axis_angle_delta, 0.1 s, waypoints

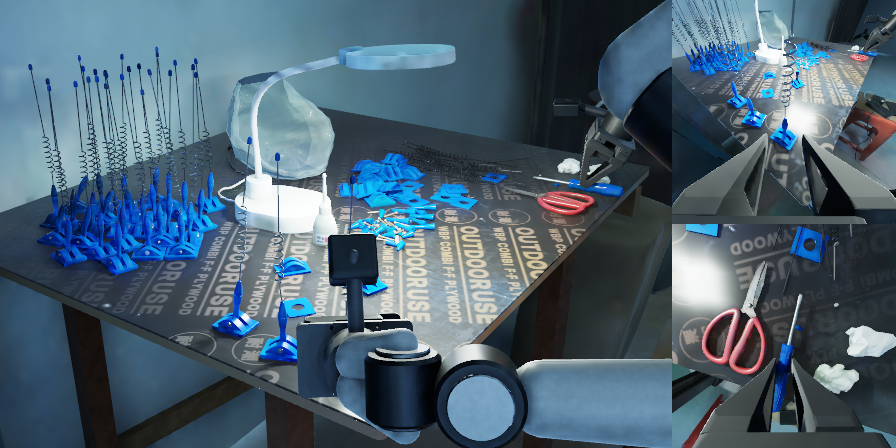R 365 -372 26, 35 20 -92, 46 -89 -1, 19. L 256 315 70, 69 -63 -35, -67 -74 1, 41. Camera -210 805 486, 64 -65 -40, -71 -70 -1

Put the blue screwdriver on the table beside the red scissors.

right position: 0.4 0.0 -0.5; rotation: -0.49 -0.58 0.65 0.9; gripper: 1.3
left position: 0.0 0.0 0.0; rotation: -0.65 -0.72 -0.24 0.6; gripper: 4.2
